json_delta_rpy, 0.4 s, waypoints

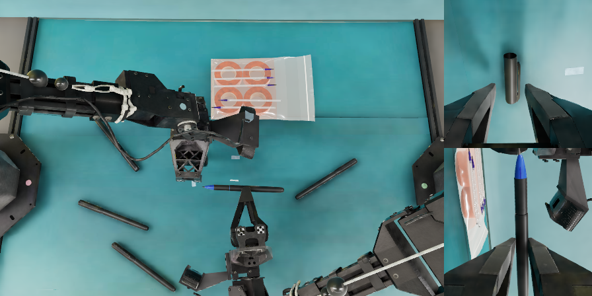R -32 -31 104, 99 10 1, -1 1 100, 9. L 69 66 28, 0 0 -100, -100 3 0, 24. Camera -167 7 801, 30 0 -95, 1 -100 0

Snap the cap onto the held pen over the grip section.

{"right": {"rotation": {"roll": 0.0, "pitch": 0.0, "yaw": 0.1}, "grip": 0.00}, "left": {"position": {"x": -0.9, "y": -0.5, "z": -16.4}, "rotation": {"roll": 0.0, "pitch": 0.0, "yaw": 0.4}, "grip": 0.42}}
